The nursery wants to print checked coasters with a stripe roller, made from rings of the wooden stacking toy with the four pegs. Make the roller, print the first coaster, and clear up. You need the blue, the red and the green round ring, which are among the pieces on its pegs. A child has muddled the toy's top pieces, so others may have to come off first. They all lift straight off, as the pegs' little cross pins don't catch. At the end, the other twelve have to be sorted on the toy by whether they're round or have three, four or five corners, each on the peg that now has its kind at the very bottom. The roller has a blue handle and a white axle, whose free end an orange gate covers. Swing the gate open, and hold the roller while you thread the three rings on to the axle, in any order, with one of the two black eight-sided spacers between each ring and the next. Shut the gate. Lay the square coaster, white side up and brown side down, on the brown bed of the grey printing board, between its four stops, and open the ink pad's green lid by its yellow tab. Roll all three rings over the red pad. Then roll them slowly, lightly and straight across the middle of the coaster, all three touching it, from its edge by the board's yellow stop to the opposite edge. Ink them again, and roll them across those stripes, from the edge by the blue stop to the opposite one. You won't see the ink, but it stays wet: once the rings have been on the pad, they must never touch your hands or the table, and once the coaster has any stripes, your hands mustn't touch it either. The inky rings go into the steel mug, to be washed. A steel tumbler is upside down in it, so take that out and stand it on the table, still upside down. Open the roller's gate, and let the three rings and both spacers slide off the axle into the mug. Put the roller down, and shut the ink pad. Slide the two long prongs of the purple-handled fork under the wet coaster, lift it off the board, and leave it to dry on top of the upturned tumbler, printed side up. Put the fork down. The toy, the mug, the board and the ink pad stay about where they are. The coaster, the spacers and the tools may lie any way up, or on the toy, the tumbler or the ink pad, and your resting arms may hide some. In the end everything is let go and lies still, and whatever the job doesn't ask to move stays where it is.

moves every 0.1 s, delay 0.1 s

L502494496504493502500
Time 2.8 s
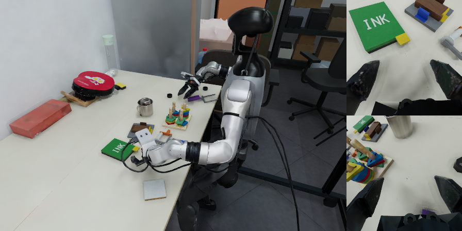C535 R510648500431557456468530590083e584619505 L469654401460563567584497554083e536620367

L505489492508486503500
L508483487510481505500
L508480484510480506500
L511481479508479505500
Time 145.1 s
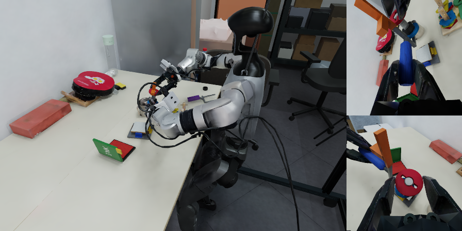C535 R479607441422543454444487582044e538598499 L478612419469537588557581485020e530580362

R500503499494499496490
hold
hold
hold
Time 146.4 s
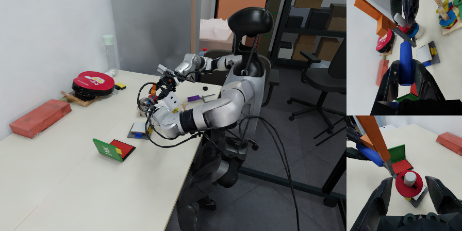C535 R478613441425543449443497582053e540602499 L478612419469537588557581485020e530580362

R503486502
R505472503
R514474515500503499500
R521485525499507498500
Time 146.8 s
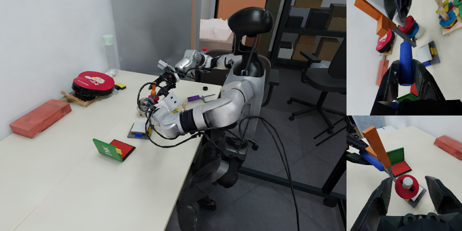C535 R479607442424543451444496583053e540600500 L478612419469537588557581485020e530580362

R518493521499506499500
R519500520499505499494
R519506526499507499494
R522509532499509498500e529513515
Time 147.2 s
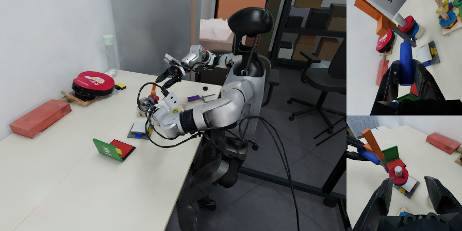C535 R485606452421544458452497587049e545599505 L478612419469537588557581485020e530580362

R516503518499506499500e518509508
R516503520500506500500
R518507526500508499500
R522510533500510499500
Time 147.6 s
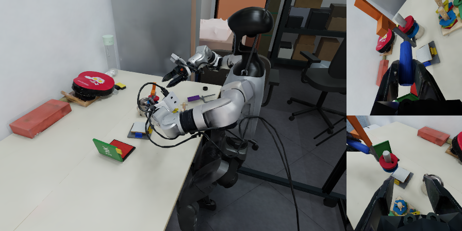C535 R491609461418545466461498592048e554603510 L478612419469537588557581485020e530580362

R515503519499506500500
R515503519499507500500
R517507524499509499500
R522511532499511498500
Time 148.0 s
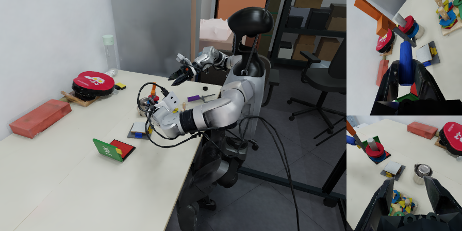C535 R498613472415547477473500596048e566604513 L478612419469537588557581485020e530580362

R514503520499507500500
R513502520500507501500
R516506525500509500500
R521511533500512499500
